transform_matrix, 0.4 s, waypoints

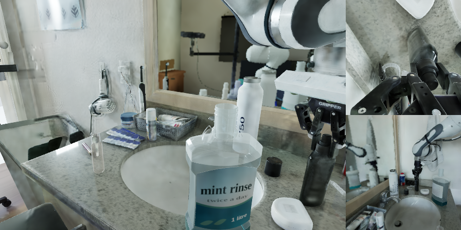R 613 -273 140, 14 -3 -99, 23 97 0, 33. Camera 85 -356 363, 65 68 -33, 72 -69 0
matrix: -0.964 0.229 0.136 0.613 0.227 0.973 -0.028 -0.273 -0.138 0.004 -0.990 0.140; gripper: 0.033

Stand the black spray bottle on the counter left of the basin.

matrix: -0.964 0.229 0.133 0.612 0.228 0.973 -0.027 -0.272 -0.136 0.004 -0.991 0.147; gripper: 0.000
